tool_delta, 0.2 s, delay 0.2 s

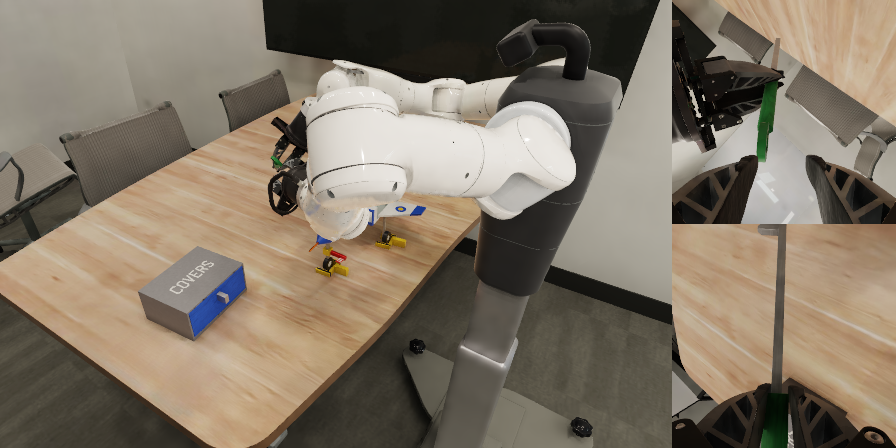R -147 498 995, -60 80 0, 77 58 -27, 14. L -121 454 875, -50 17 85, -57 66 -48, 32. Camera 744, 0 56 83, 100 0 0

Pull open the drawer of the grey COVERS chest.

R496504498503500498486 L495532463494495478501
